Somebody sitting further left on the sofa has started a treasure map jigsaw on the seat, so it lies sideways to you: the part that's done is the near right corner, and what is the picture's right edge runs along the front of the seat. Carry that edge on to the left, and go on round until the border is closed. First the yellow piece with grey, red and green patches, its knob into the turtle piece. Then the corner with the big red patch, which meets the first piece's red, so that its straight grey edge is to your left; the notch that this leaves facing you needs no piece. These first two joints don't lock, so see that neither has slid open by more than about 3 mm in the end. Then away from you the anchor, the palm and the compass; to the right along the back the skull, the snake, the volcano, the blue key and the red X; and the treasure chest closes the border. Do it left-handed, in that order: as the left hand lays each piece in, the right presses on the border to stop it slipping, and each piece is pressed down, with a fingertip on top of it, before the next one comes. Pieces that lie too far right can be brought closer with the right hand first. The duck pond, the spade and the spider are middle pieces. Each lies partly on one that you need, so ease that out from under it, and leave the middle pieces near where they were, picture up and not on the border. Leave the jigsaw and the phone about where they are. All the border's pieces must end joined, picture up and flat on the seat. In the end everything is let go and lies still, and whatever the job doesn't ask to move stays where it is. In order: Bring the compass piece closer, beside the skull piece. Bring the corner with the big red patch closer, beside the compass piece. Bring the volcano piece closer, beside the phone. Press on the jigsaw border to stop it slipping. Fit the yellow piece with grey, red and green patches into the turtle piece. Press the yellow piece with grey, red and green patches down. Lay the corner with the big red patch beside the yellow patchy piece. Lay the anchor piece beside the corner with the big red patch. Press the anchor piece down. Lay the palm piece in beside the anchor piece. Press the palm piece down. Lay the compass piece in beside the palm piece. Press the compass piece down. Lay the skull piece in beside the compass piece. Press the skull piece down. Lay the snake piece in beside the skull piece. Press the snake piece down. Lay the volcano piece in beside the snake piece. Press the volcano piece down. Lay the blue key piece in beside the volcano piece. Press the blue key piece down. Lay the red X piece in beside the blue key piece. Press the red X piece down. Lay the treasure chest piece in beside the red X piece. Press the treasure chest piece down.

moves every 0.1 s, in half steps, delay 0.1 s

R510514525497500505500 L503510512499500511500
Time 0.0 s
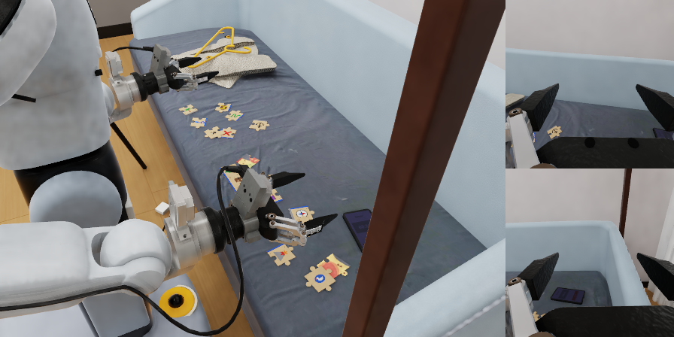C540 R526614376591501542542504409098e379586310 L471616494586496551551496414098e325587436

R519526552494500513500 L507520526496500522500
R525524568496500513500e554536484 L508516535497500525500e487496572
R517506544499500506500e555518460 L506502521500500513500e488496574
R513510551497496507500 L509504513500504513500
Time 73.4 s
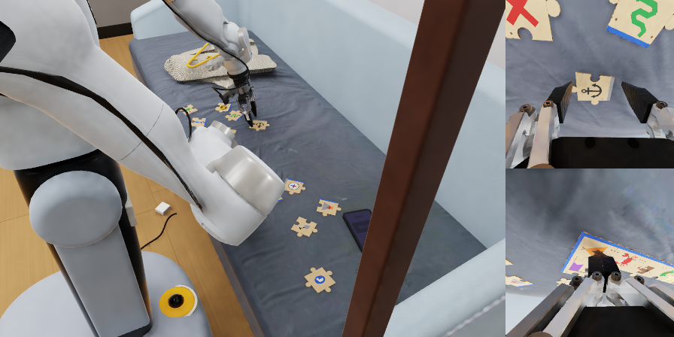C540 R494703462529588537421500562000e491597354 L495701558526596496518499598065e431563518

L502506496
L502502496
L503502495
L503502495
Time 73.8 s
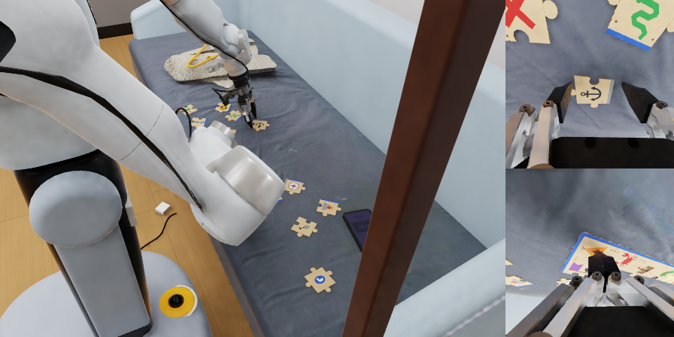C540 R494703462529588537421500562000e491597354 L495702558526596496518499598065e431564517

L502502496
hold
hold
hold
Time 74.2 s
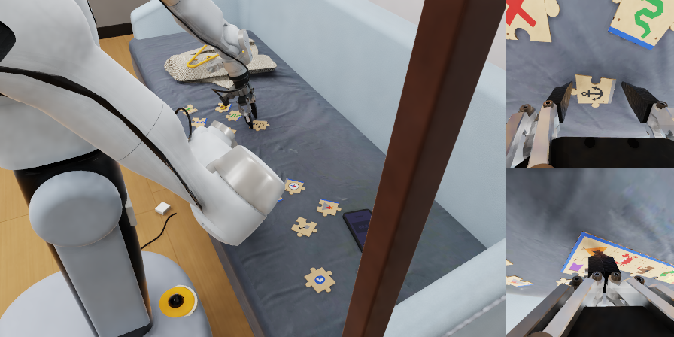C540 R494703462529588537421500562000e491597354 L495702557526596496518499598065e431565517

L501500498499500502476
L500500500500500500475
L500500500502500501482
L497500501500498500490
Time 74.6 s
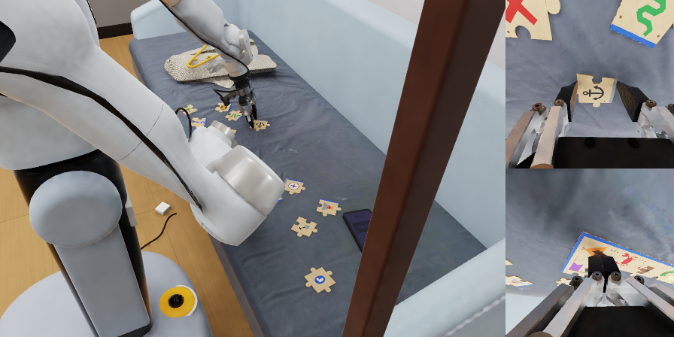C540 R494703462529588537421500562000e491597354 L495702557526596496518500598052e431564517

L497500501500500500490
L497500501500500500490
L490480488501492503490
L482460473501484503490
L476458448497476501490
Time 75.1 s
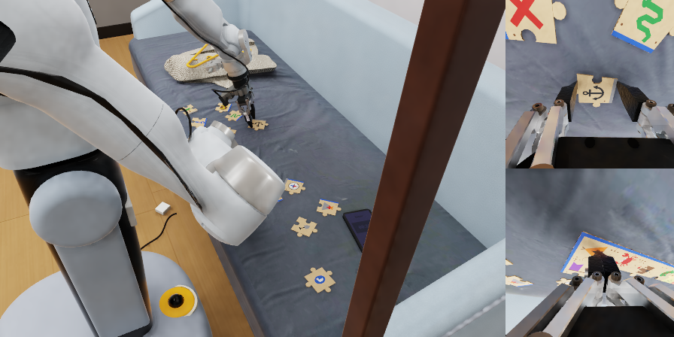C540 R494703462529588537421500562000e491597354 L494700556525597498514498599052e429560520

L471472432496470500490
L480488446496484500490
L481494448496484498490
L473494449501472498490
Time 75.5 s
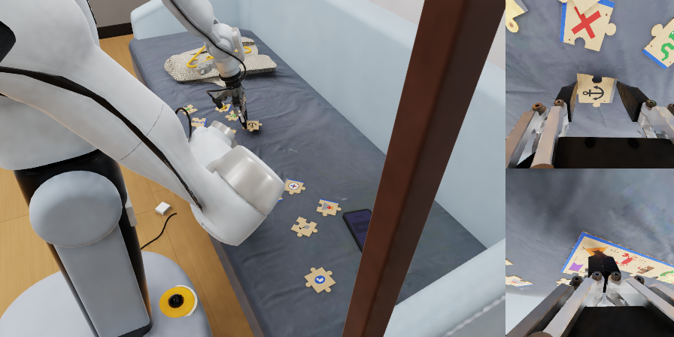C540 R494703462529588537421500562000e491597354 L489696547525597502497499600052e422550527

L462498428497468501490
L463498424497468501490
L469500431498470499490
L470504439496476498490e463512508
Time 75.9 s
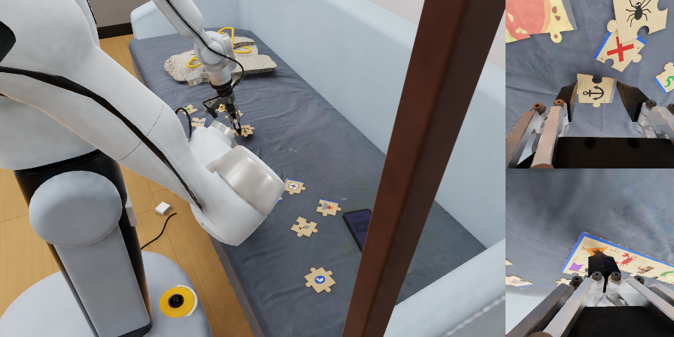C540 R494703462529588537421500562000e491597354 L482696536524597508474498597052e415548530

L474504452498482499490e469514505
L482510464498484499490
L489514472498488499490
L490514480500492500490
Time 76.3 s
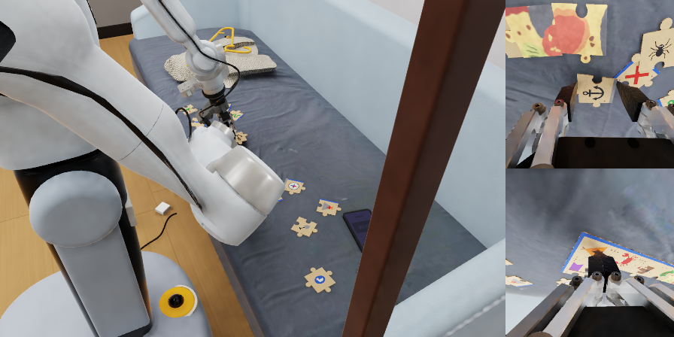C540 R494703462529588537421500562000e491597354 L477697528523597510462499592052e410550531

L494512481501494498490
L495510482499494497490
L494510486
L494508488500494500490
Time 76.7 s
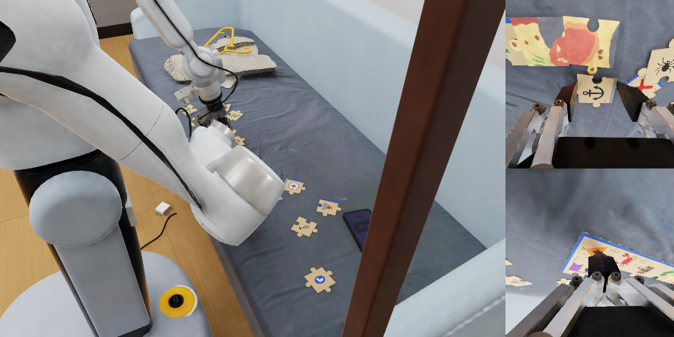C540 R494703462529588537421500562000e491597354 L475700525523597512458500591052e410552530

L495508487500494500490
L498506486
L499504493
hold
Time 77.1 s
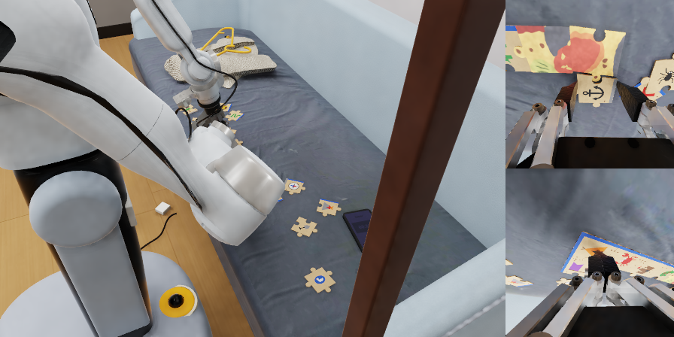C540 R494703462529588537421500562000e491597354 L474701524523597512455500589052e410554530

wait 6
L500500500500498500490
hold
L501502498
L500504500
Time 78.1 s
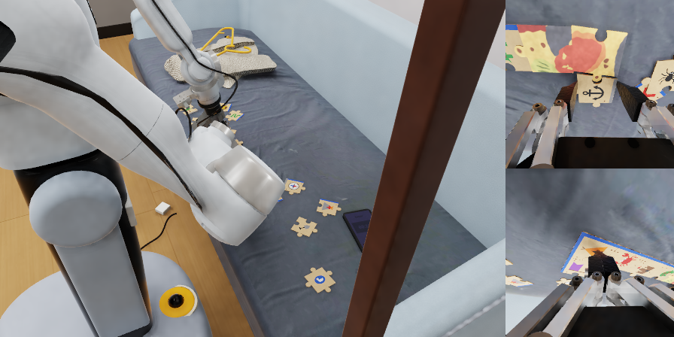C540 R494703462529588537421500562000e491597354 L474701523523597512454500589052e410554530

hold
hold
hold
hold
